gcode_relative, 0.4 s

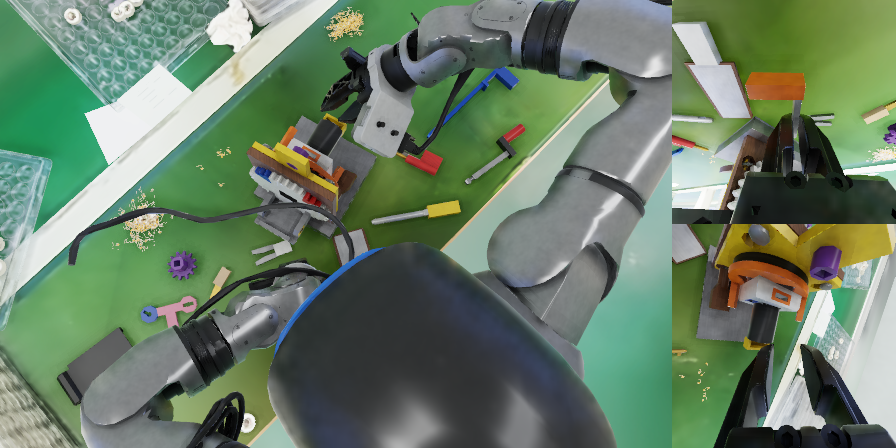R 274 -163 169, 36 53 -77, 69 40 60, 25. L 173 5 50, 22 -13 -97, 48 88 -1, 5. Camera 91 14 765, 14 -13 -98, -69 -72 0

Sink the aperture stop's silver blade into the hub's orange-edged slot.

T1 G91 G1 X1.4 Y-0.3 Z-5.1 A-0.8 B-12.6 C0.3 S23.6
T2 G91 G1 X-6.4 Y-12.4 Z6.6 A-6.3 B11.0 C9.3 S0.0
